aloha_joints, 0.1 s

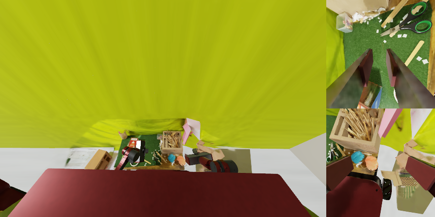R joints 86 -94 -95 -113 -1 78 -7, 369 -228 214, 52 9 -85, 18 -98 0, 92. L joints -77 -105 120 -99 11 67 66, 436 153 92, 35 -31 -88, -93 -6 -35, 22. Torso joints 348. Base. Camera 91 -1 965, 73 1 -68, 2 -100 1
[-1.339, -1.835, 2.088, -1.728, 0.200, 1.172, 1.147, 0.23, 1.503, -1.644, -1.652, -1.977, -0.015, 1.366, -0.126, 1.00, 0.348, 0.000, 0.000, 0.000]

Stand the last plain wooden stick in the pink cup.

[-1.435, -1.827, 2.119, -1.562, 0.205, 1.323, 1.264, 0.24, 1.503, -1.644, -1.652, -1.977, -0.015, 1.366, -0.126, 1.00, 0.348, 0.000, 0.000, 0.000]
